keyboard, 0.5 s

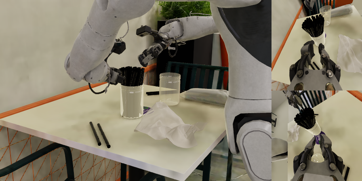R 31 252 1395, -56 48 -67, -61 30 73, 15. L -60 263 1134, 37 34 87, 86 23 -45, 13. Camera 447, 0 26 96, 100 0 0

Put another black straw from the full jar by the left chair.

R> a5 r5 s19 k3 q1 j2 x1 L> d9 r9 i4 e3 x1
